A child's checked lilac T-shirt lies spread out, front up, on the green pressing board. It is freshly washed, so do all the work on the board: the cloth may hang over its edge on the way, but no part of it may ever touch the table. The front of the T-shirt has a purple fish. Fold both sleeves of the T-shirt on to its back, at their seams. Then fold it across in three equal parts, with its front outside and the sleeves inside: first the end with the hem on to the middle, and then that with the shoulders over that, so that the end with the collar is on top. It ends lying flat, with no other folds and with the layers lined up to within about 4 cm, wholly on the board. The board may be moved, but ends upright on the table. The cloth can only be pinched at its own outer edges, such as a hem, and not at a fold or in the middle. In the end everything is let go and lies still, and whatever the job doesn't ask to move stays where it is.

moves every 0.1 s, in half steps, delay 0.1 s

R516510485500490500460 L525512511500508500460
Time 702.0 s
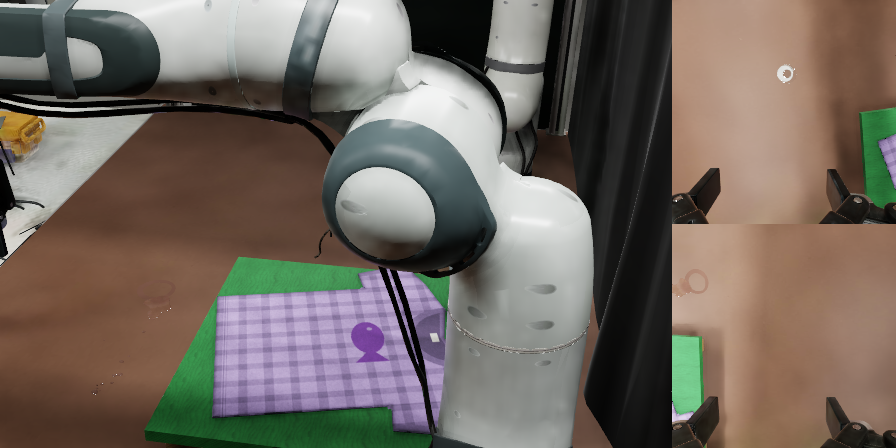C529 R451623668508600498512501599088e564568653 L403621434504600498532501595088e513568398

R530522468500478500460 L551522523500514500460
R538528459500476503460 L565526529502516501460
R537526463499476504461 L560524525502516501460
R536526467499476502471 L556528524502516501470
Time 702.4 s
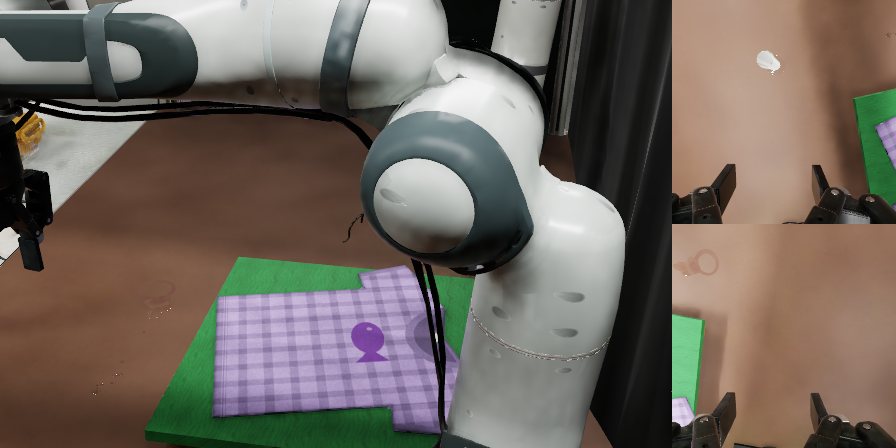C529 R456628662508600499497501600060e570567651 L413625439504600497541501591062e520567396

R533526465499478502482 L556528527502516501479
R532526462499478502492 L560526528502518501488
R535526465499476502500 L560524525502518501500
R534524466499476502500 L557526525502516501500
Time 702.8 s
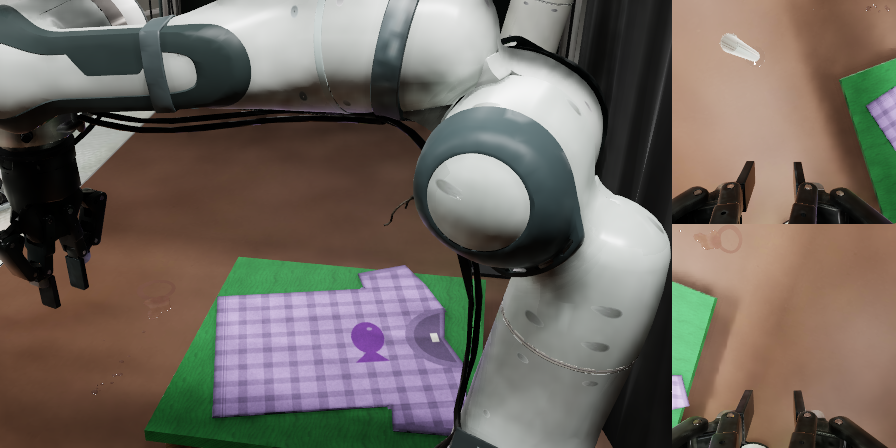C529 R464633655508600499479502598036e578566648 L425631445503600497552501585036e530566394

R534526463499476502500 L557528525502516501500
R535526465499476502500 L557526525502516501500
R535526465499478504500 L559526526502516501500
R534524463499478504500 L557526525502516501500
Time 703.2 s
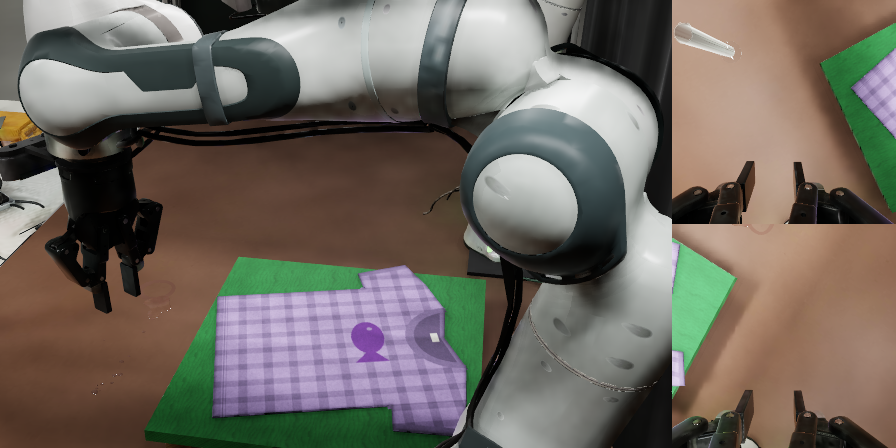C529 R471638647507600500461503592036e586566646 L437636450502600497563500578036e539566392

R534526463499476502500 L557526525503516500500
R533526465499476502500 L557526525501516498500
R533526465499476502500 L557526525500516500500
R535526465499476502500 L559526526502516501500
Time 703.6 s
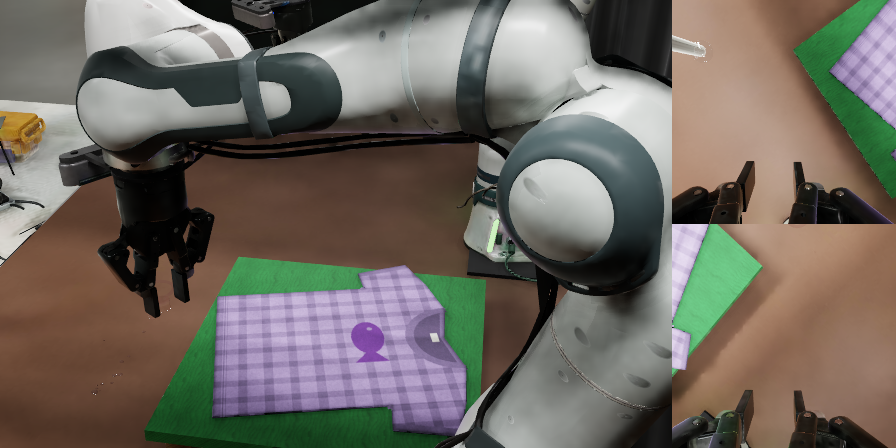C529 R478643639506600501445503583036e594567645 L449642456503600497572500570036e545567389

R534526463499478502500 L557526525502516501500
R533528465499478502500 L557526525502516501500
R535528465500476503500 L556526527502518501500
R534526463499476504500 L557528525502516501500
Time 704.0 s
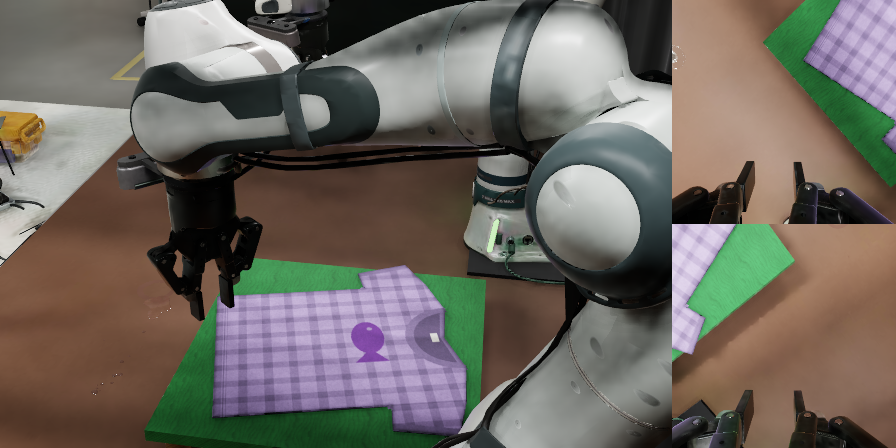C529 R485649632506600501431503572036e600568645 L461647462502600497580500560036e551568386

R533526465497476503500 L559528524502516501500
R534526466499476502500 L557526525503516500500
R533526465499478502500 L556526527503516500500
R534526463499478502500 L555526525502516501500
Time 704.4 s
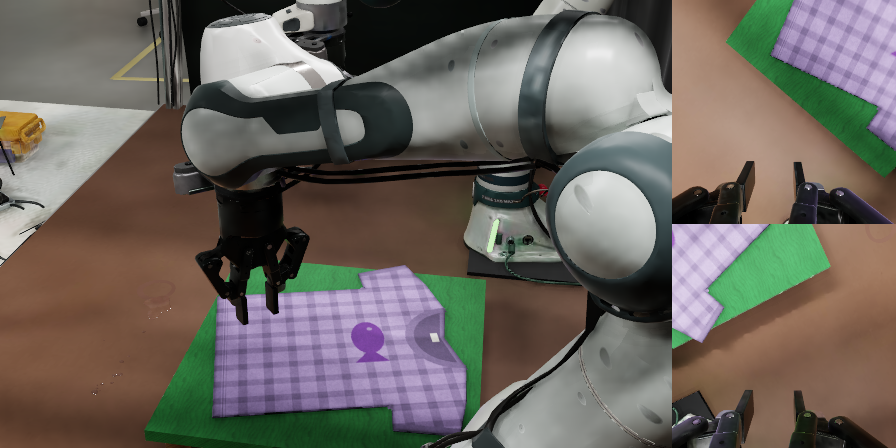C529 R493655624505600502419503558036e606569646 L473653467502600498587500550036e555570382

R535528465499476502500 L559528526502516501500
R533528465499476502500 L557528525502516501500
R533526465499476502500 L556528524502516501500
R533526465499476502500 L557528525501516498500
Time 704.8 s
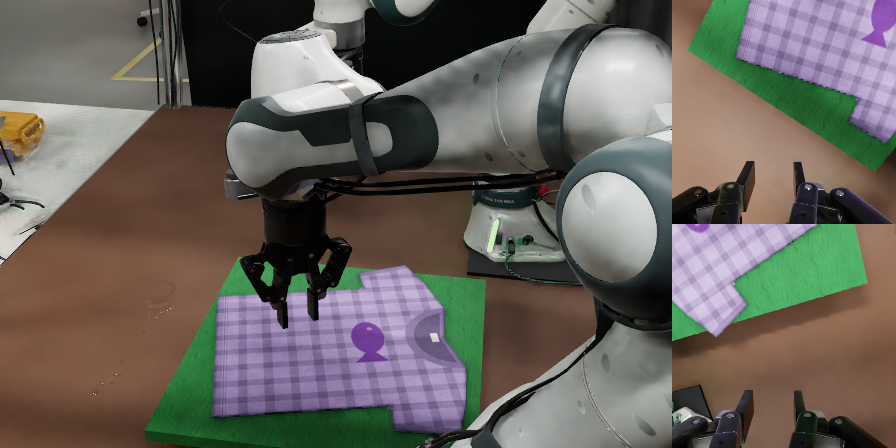C529 R500660616504600502409503542036e611571648 L485659473501600498592500538036e557570380

R533526465499478502500 L557528525501516498500
R533528465497478503500 L553526524502516501500
R534528466497476503500 L556528527502518501500
R534528466499476502500 L558528528502516501500
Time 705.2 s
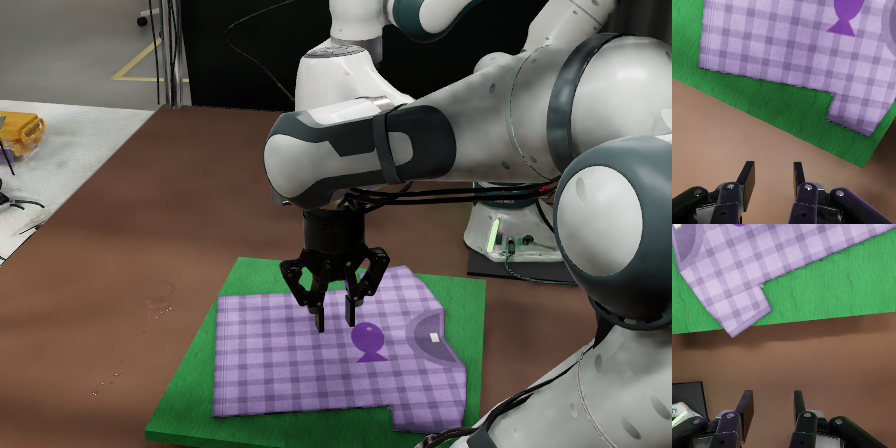C529 R507666609503600502403502525036e614572651 L497664478500600498597500526036e557571378

R533530465499478502500 L555530525501516498500
R531530463499476502500 L553532527501516498500
R531530466499476502500 L555532528501516498500
R531528466499478502500 L555530528502516501500
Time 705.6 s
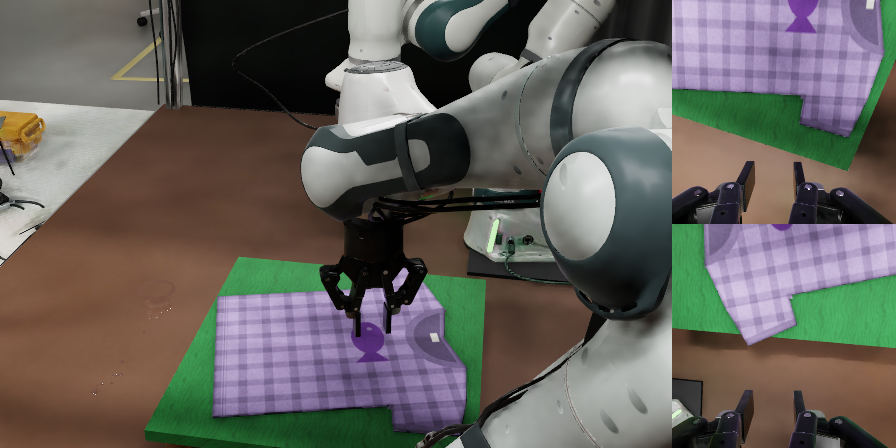C529 R514672601502600502400502507036e616573654 L509671484501600499599499514036e556570379

R531528466497476503500 L556532527502516501500
R531530466499476502500 L555532525500516500500
R531534466499478502500 L553534524501516498500
R529534466499478502500 L550534527501516498500
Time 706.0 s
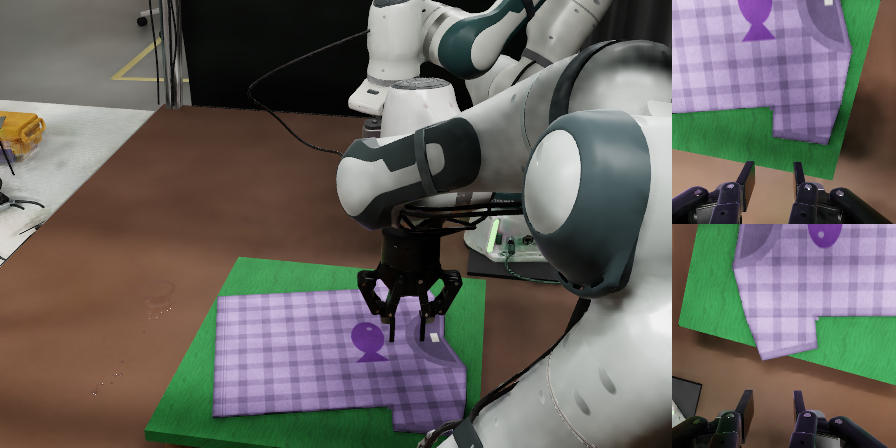C529 R521678594501600502401501489036e616573656 L521677489500600499600500501036e554569381

R526532470499480502500 L547532525500514500500
R517520480499488502500 L531522516500508500500
R510518485497490500500 L519518511502506501500
R510520488498488499500 L518520510502508501500
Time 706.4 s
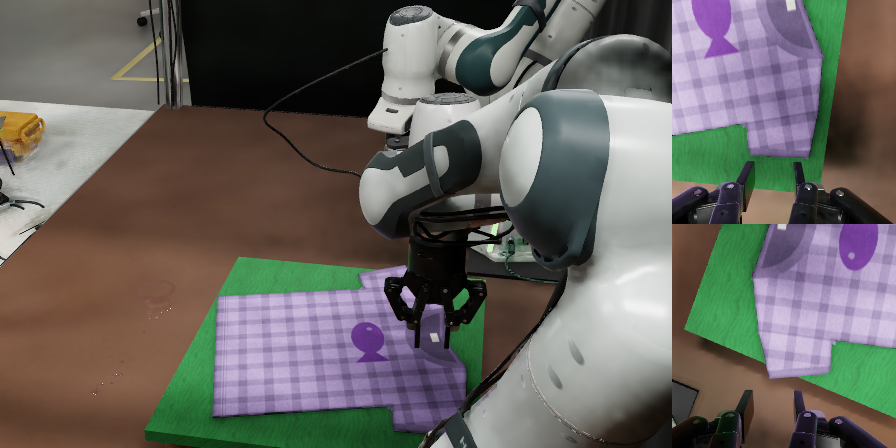C529 R526683589500600501403500476036e614572657 L529683493500600499600500492036e551568386

R510524488500488500500 L521524510500508500500
R506516490499490502500 L515520510500506500500
R505512491499494502500 L509512508
R506512492500496500500 L512510505500504500500
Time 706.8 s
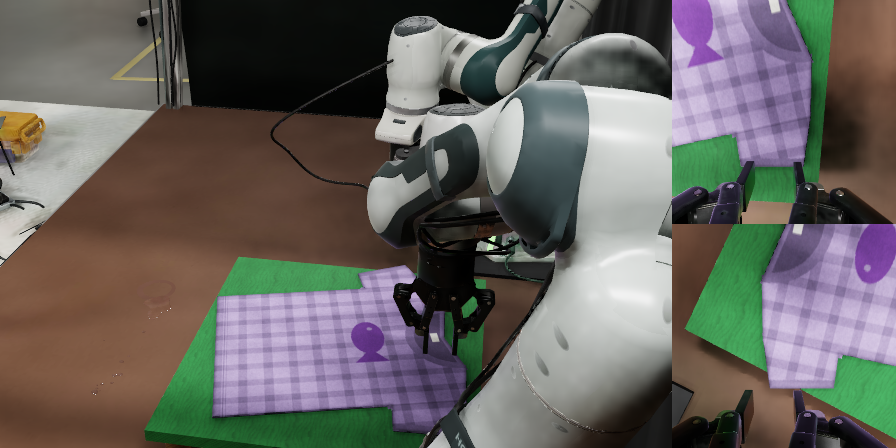C529 R528687587500600501405500469036e612572657 L533687495500600500599500487036e550568388

R506512492500494500500 L509510505500504500500
R504512493 L509512505
R504510493499496502500 L510512506502504501500
R505508494499496502500 L509508505
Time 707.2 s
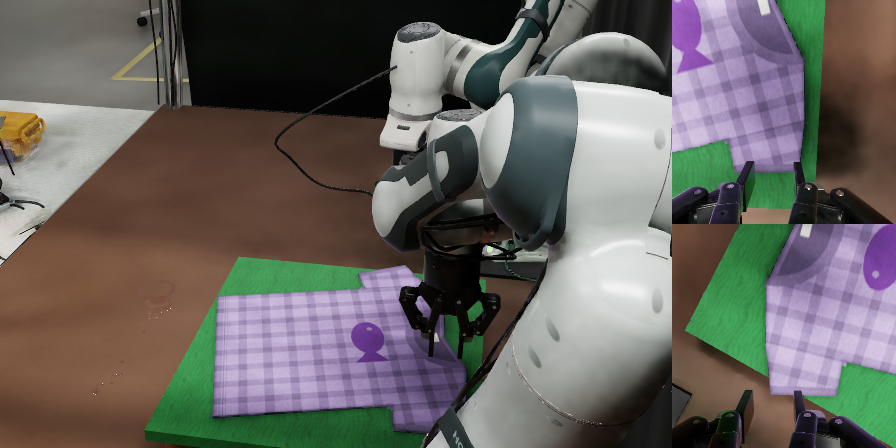C529 R529689586500600501406500465036e611571657 L535689496500600500599500485036e549567390

R503506497 L503504503
hold
hold
hold
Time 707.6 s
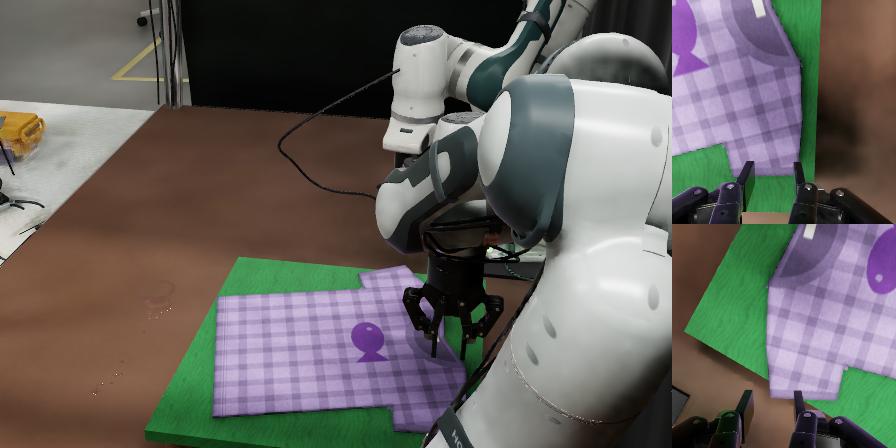C529 R529690586499600501407499464036e610571657 L536690496500600500599500484036e548567391

hold
R510524488 L515526505
R522550477 L531552510500502500500
R521546478 L529548509
R510542485 L516542509
R508538488 L509538505
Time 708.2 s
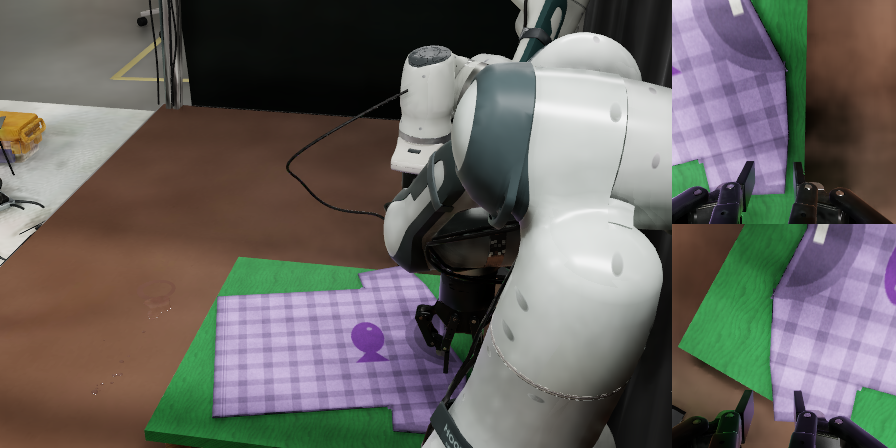C529 R533698582499600500407499464036e605569653 L540698497500600500599500483036e544567398

R512550489 L519548506
R506528492 L509530505
R501518496 L500518503
R501518498 L502518501
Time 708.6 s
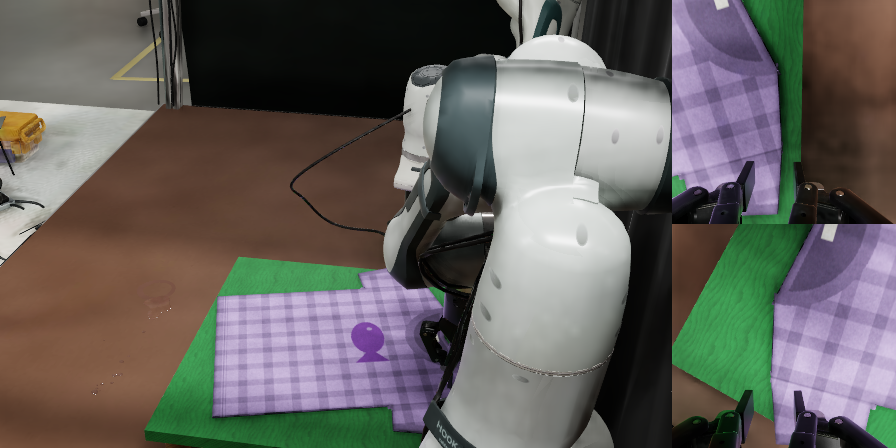C529 R534705581499600500407499464036e599567649 L542705498500600500599500483036e540567405

R501526498 L503526500
R500522497 L500524503
R500516497 L499516502
R501514498 L503512500
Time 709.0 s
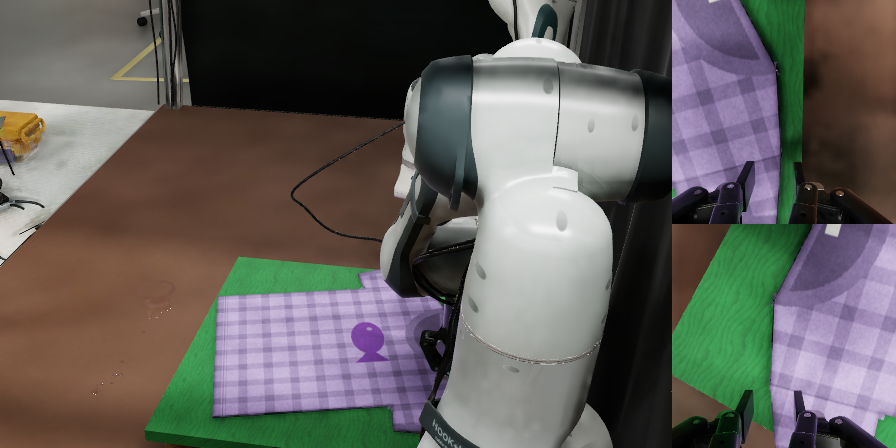C529 R534710580500600500407500464036e595567646 L543710498500600500599500483036e537568408

R500514500 L503512500
R500514500 L502514501500502500500
R498512499 L500514500
R498506499 L500506500
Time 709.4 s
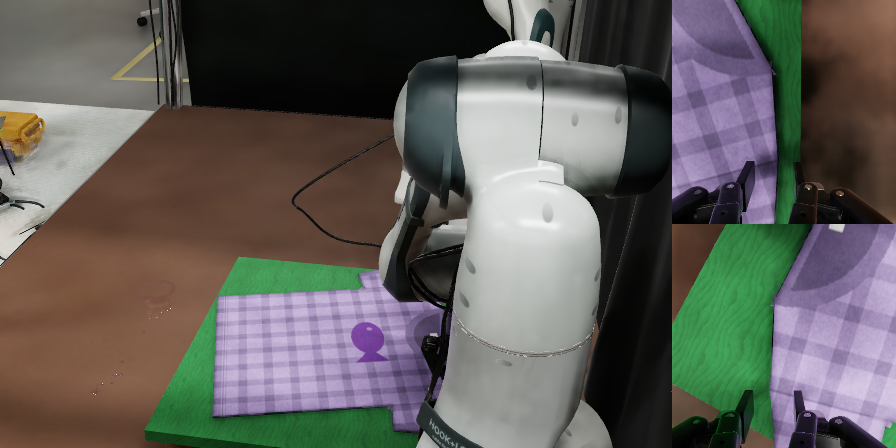C529 R535712580499600500407500464036e593567645 L543713498500600500598500482036e535568411

hold
hold
hold
hold
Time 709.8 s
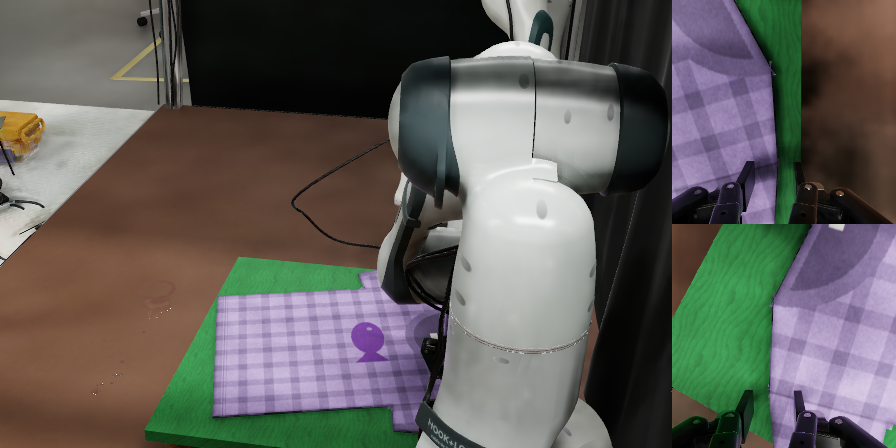C529 R534713580499600500407499464036e592566644 L543713499500600500598500482036e534568412

hold
hold
hold
hold
R500502500501500498463 L499504502500498500464
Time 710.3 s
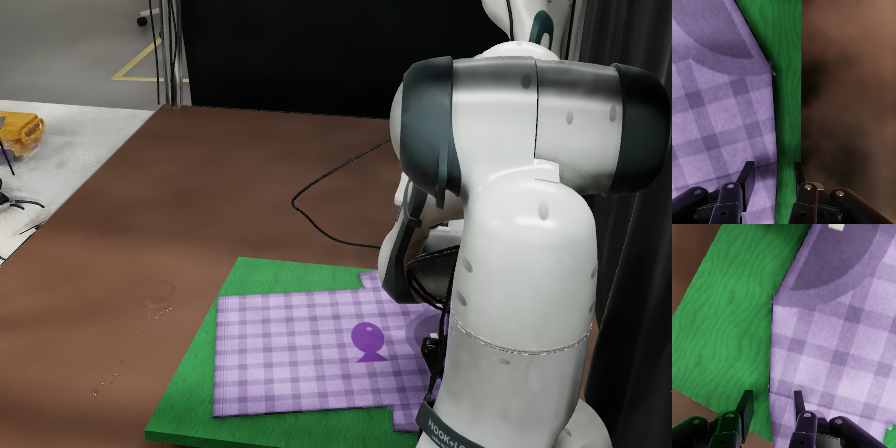C529 R534713580499600500407499464036e592566644 L543713498500600500598500482036e534568411

R500506500501500498463 L497506500500498500464
R498506499500500500467 L499506502500498500467
R498504499500500500477 L500504503500500500476
R500502500500500500487 L500502503500500500486
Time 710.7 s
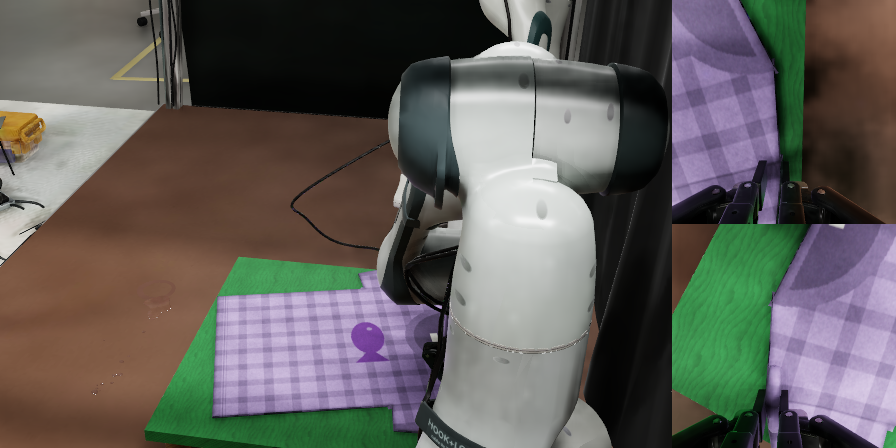C529 R534714580500600501407500464013e591566643 L543713498500600500599500484014e534568412

R502502501500500500488 L500502503500500500488
R500502500500500500488 L502502501498500499488
R500502500500500500488 L502502501500500500488
R489458501487506497490 L480458496514500499490
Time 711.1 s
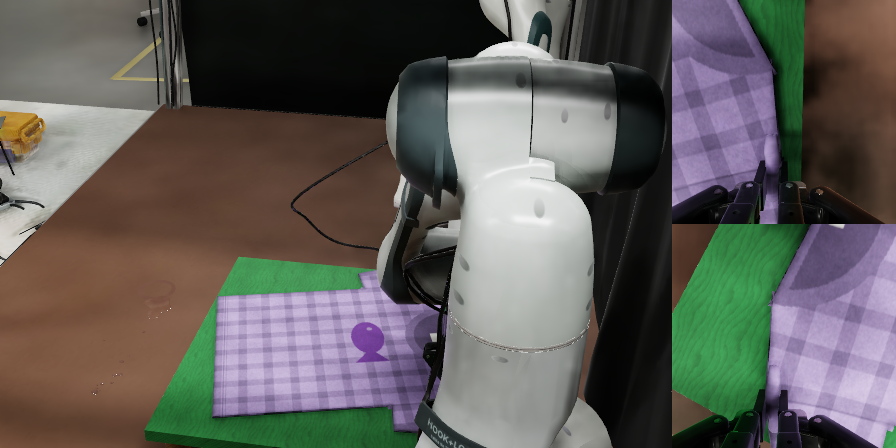C529 R534714580500600501407500464012e593567645 L543714498500600500599500483013e536568409

R477416502473512495490 L461416490530500499490
R480388504470518493490 L448388474534494500490
R492400506475522492490 L463396469528488498490
R492406501481528494490 L469408481518486494490
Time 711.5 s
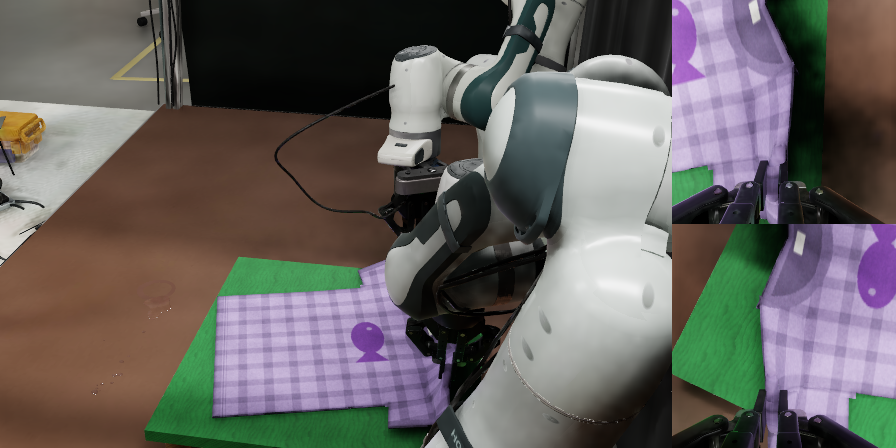C529 R530697580501599484403498476012e606570656 L535696496499598519599503488012e551568388

R491402498484532494490 L460406485514486493490
R505394494493526496490 L473396479507490495490
R509392492497522497490 L481392476503494497490
R516392490500516497490 L490392478498502499490
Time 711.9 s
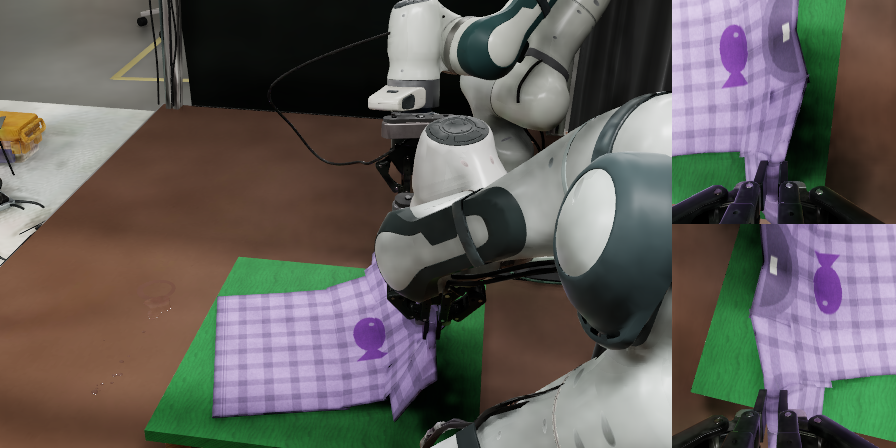C529 R528675579499597475400499497012e620577666 L528676493500596528600500497012e558574367

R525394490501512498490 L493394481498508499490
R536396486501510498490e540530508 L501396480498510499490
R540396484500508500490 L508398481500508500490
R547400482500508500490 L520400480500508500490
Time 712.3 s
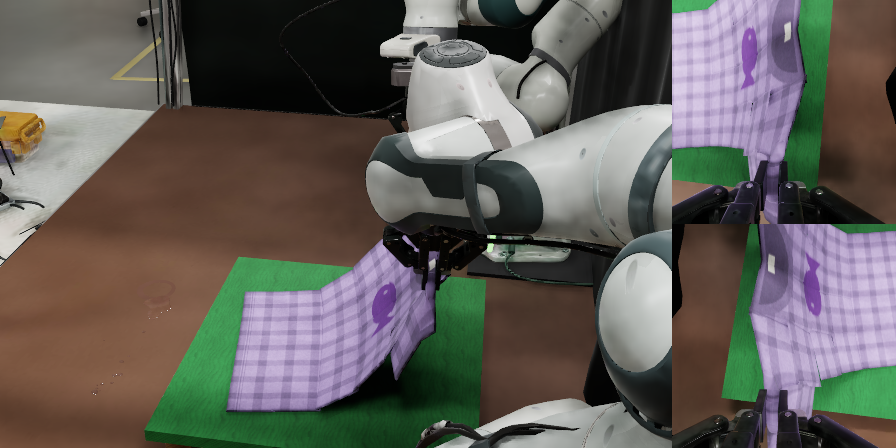C529 R534653576497597475400499507012e629583669 L527653490502596528600500493012e562580357

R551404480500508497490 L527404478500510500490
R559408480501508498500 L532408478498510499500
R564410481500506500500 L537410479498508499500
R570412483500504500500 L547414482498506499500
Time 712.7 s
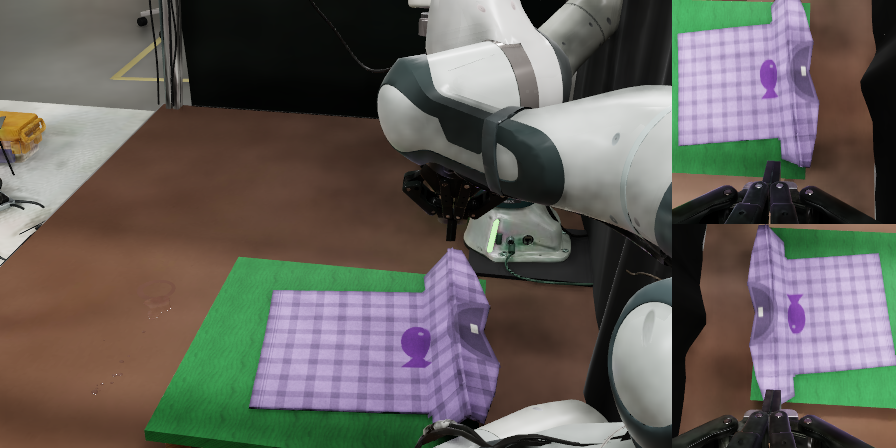C529 R544633572496597475401499513000e634587670 L533633486504596528599500486000e563583352

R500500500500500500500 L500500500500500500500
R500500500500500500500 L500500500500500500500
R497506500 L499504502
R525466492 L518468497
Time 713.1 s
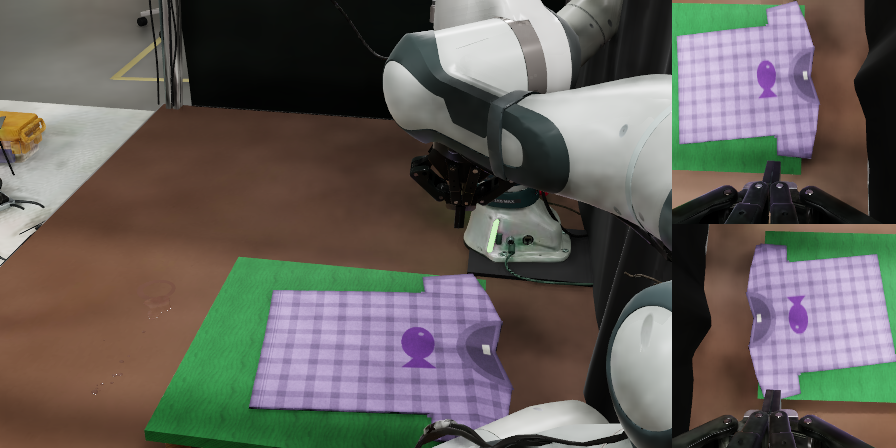C529 R547628571495597475401499515000e635588670 L535628485504596528599500485000e562583351

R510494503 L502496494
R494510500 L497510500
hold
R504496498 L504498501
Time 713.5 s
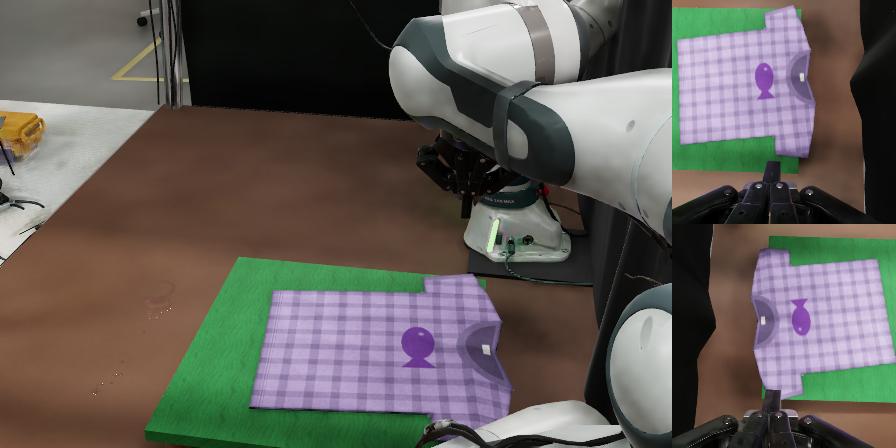C529 R549626571495597475401498515000e635589671 L536626485504596528599500485000e562583351

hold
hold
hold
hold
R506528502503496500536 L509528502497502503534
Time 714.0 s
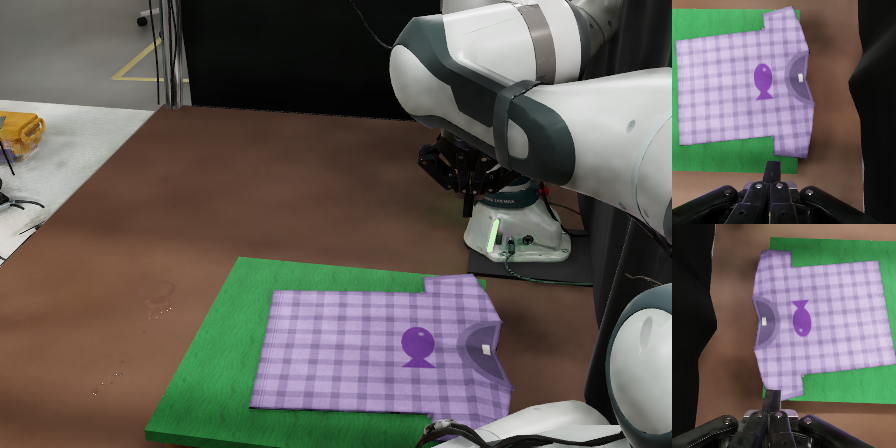C529 R550626570495597475401499514000e635589671 L536626484504596528599500485000e562583351

R510556501506494500536 L517558504496502505534
R511572499504492501533 L520574507495502506531
R505542497502496501523 L512544505499500504522
R506538500502496501513 L512538505499500504513
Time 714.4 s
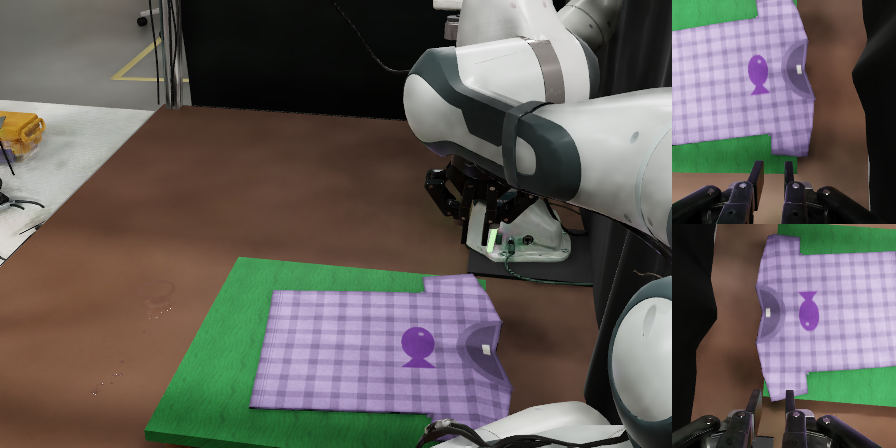C529 R552636571497597478400499510027e636589672 L539637485502597525598502483025e563583351

R507550498504494501500 L516552503496502505500
R510572498507492501500 L520572504495502506500
R505544497503494503500 L512544508
R505536497502496501500 L512540505497500503500
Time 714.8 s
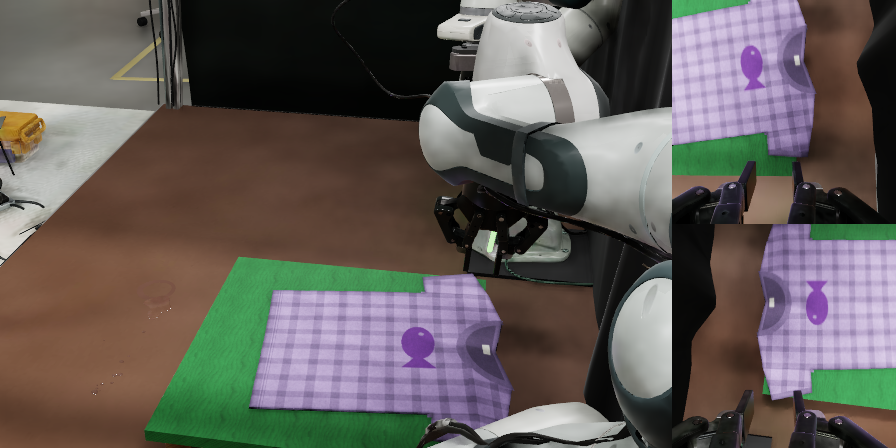C529 R554647571497598481400498505036e636590674 L543648486499598522598505481034e563583352

R510550498503494500500 L516552503496502505500
R511572499506492500500 L522572505495502506500
R504544495504494501500 L513544506
R504538495504496501500 L512540505499500504500
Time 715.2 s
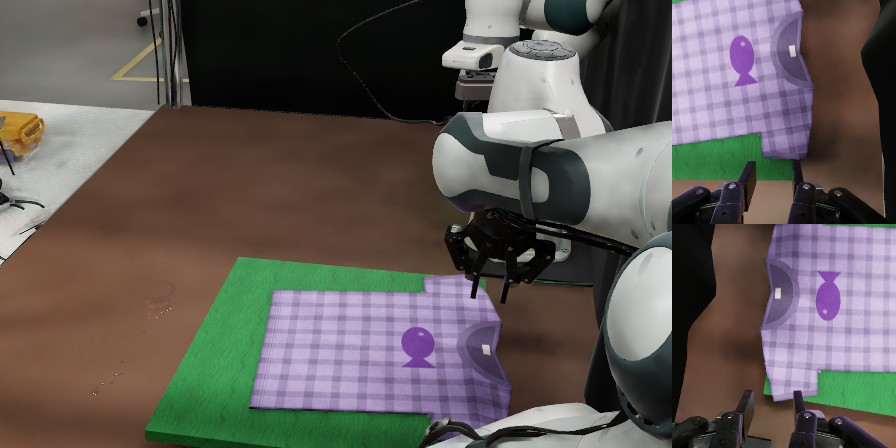C529 R556658572498599484400498500036e635590674 L546659486496598519598508479034e563581355

R507550498504494501500 L515552505498502506500
R510572498504492501500 L519574506495502506500
R504544495 L510544506
R505538494503496500500 L510540506497500503500
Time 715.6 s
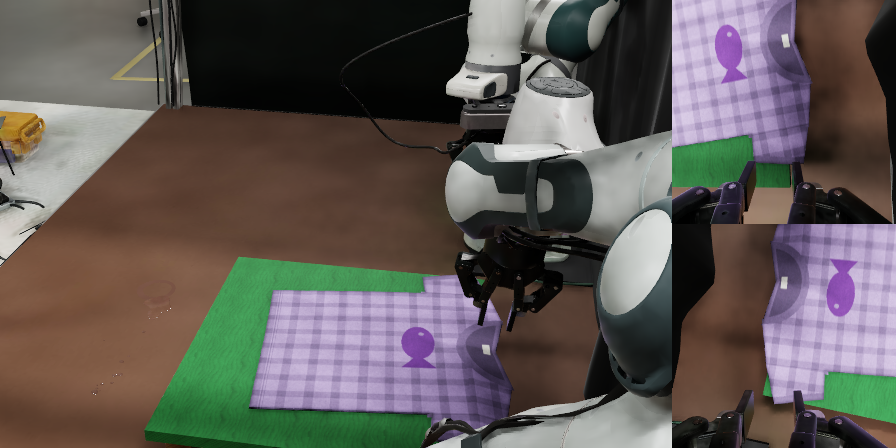C529 R557668572499599487400498496036e634588674 L549670487493598516597511478034e563579359

R508550497506492500500 L515552505498502506500
R510572498507492501500 L519574506496502507500
R503546497 L508544506
R504540495502494501500 L508540506496500505500
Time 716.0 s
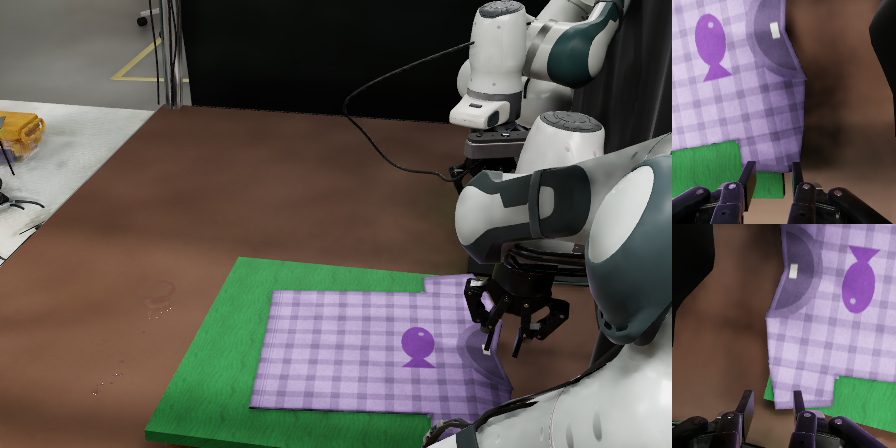C529 R559679572499600491400498492036e631585671 L552682487490599514596513476034e562576366

R508550497503492500500 L512552505495502506500
R510572498506492500500 L518574507495502506500
R504546495 L506546508
R505540494503496500500 L505540507498502506500
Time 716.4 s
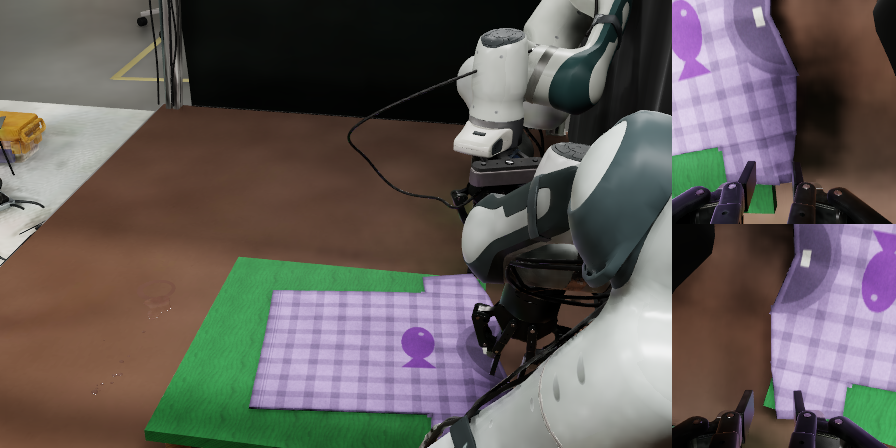C529 R561690572500600494401499487036e627581667 L555693488488599511595515474034e561573375

R507552498504494501500e483482462 L510552503496502507500
R507568498506492502500e473474448 L515570505495502506500
R500544494504494501500 L505546510
R502530494 L502532507499500504500
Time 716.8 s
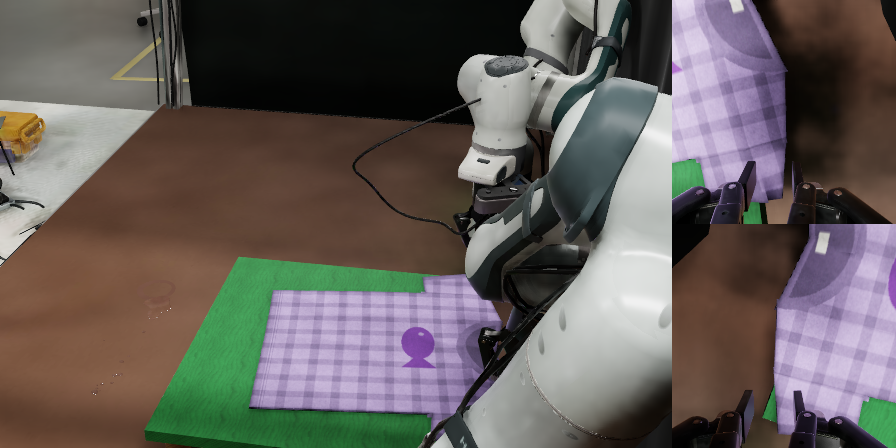C529 R562701572499600497402499482036e622577661 L557704488484598508594517472034e560571386

R501530496503496500500 L505530504
R501536498 L504536501499500504500
R500528497502496501500 L499528504
R500520497 L500522503499500502500
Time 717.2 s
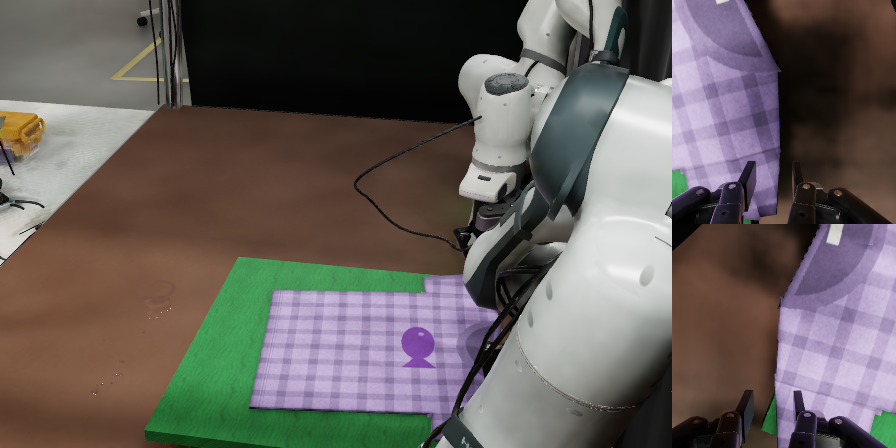C529 R563707572500600499402500480036e618574655 L558710489482598507594519471034e559570394

R501516498 L503516503
R500516497501498498500 L502516501499502502500
R500516497 L500514503
R500514494e495498478 L500514503499500502500
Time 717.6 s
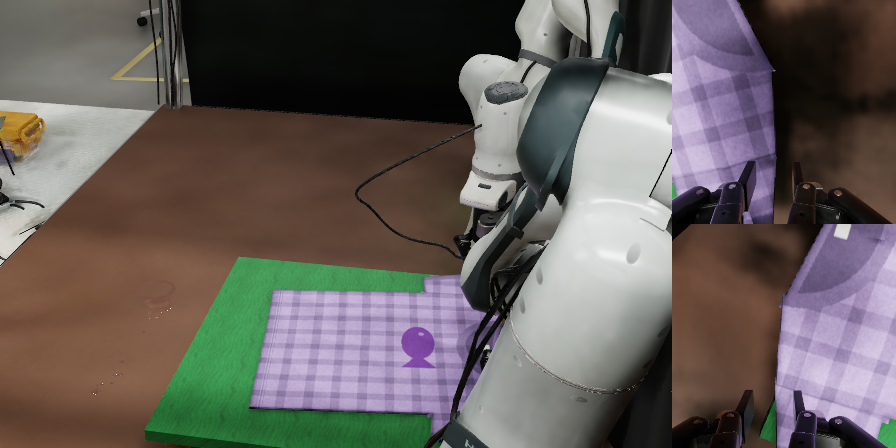C529 R563710572500600500402500478036e615573652 L558714489481598507593520470034e557570399

R501514496502498501500e501500480 L500514503e508504515
R503508497 L502510501e511504509
R500502497
hold
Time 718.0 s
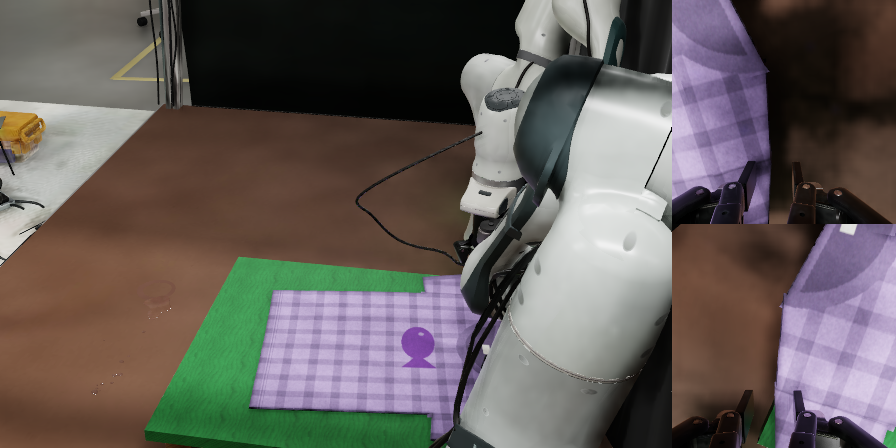C529 R563712572500600501403500477036e614572649 L559716489481598506593520470034e557570402

hold
hold
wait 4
R497506497 L496502505
R494510495 L492504506
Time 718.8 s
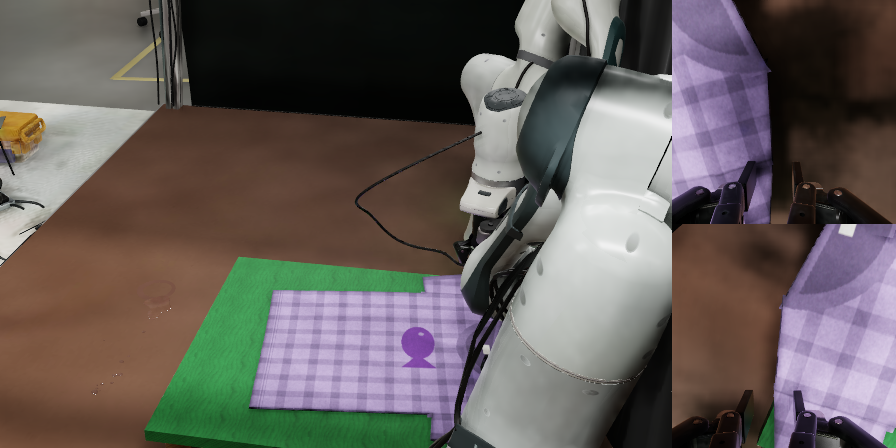C529 R563712572500600500403500477036e614572648 L558716489481598506593520470034e558571402

R492510494 L491506508
R495504496 L496502505
hold
hold
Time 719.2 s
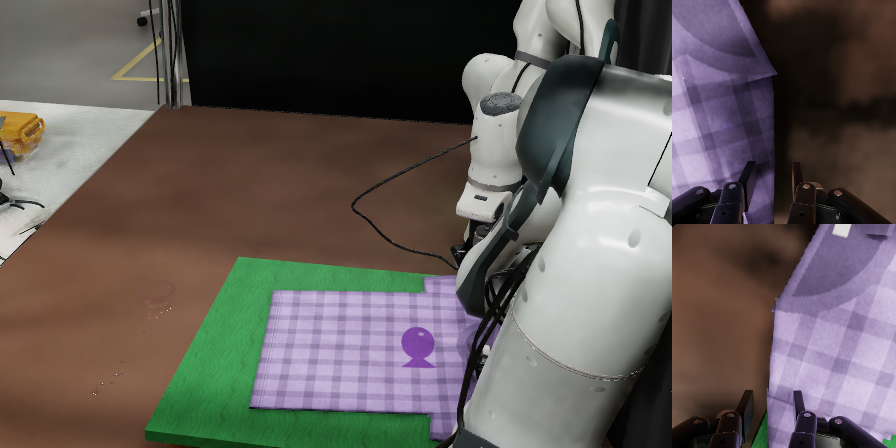C529 R562714571500600500403500477036e611571646 L557717490481598506593520470034e558571403

hold
R502500501500500500464 L501500498499500502466
R502502501500500500464 L503502500499500502466
R502502501500500500467 L503502500500500500469
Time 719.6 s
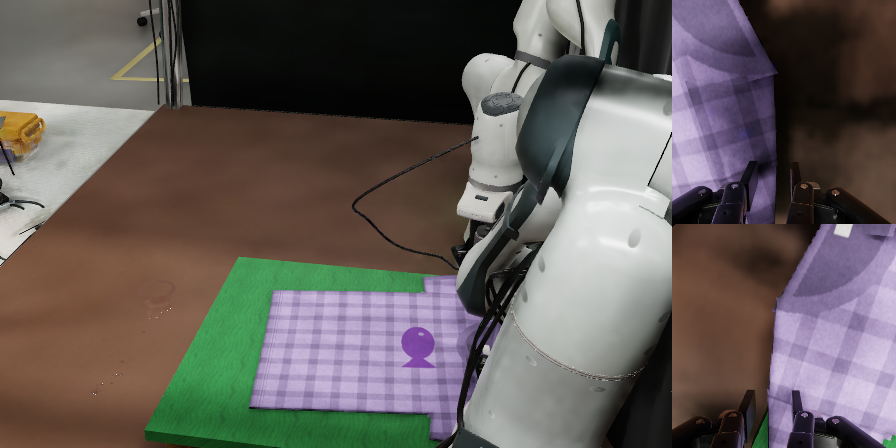C529 R562714571500600501403500477028e611571646 L557717490480598506593521470026e558571403

R500502500500500500477 L499502502500500500479
R500500500500500500488 L497500500500500500488
R500500500500500500488 L500500500500500500488
R500500500500500500488 L500500500500500500488
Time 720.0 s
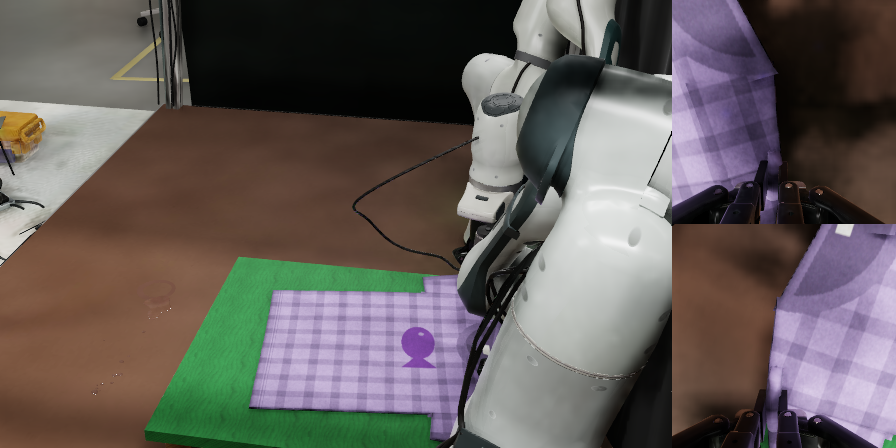C529 R562714571500600501403500477012e612571646 L557717490480598506593521470012e558571403

hold
R475468505490502499490 L473466501509500492490
R451436508479506497490 L446430501517502486490
R445416516474510496490 L427402496522500480490e488490366
R455422516477512496490 L420384495528496476490e496502341
